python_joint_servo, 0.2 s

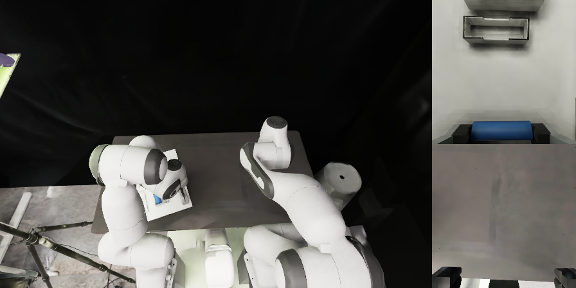R joints 0 -39 0 -159 -1 120 44, 331 -251 311, 1 -1 -100, 2 -100 1, 78. L joints -9 18 -3 -159 24 177 -98, 345 142 26, 0 0 -100, 95 31 0, 49. Camera -178 -7 1208, 57 -4 -82, -6 -100 1
right.servo_j([0.002, -0.677, -0.003, -2.767, -0.011, 2.098, 0.775])
right.gripper.move(0.078)
left.servo_j([-0.150, 0.320, -0.057, -2.773, 0.417, 3.091, -1.715])
left.gripper.move(0.049)

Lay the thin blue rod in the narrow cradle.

left.servo_j([0.016, 0.187, -0.226, -2.827, 0.323, 3.006, -1.623])
left.gripper.move(0.044)
